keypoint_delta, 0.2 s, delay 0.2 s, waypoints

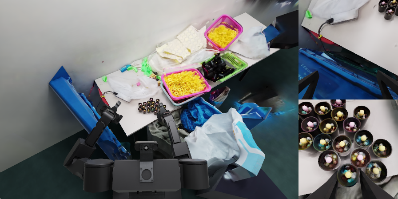R 98 1274 635, -23 76 60, 93 0 36, 35. L -243 1110 561, -2 81 58, 80 36 -48, 99. Camera 1301, 1 86 52, 100 -1 0

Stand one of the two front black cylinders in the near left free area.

R500501499510499504490499496 L502498501
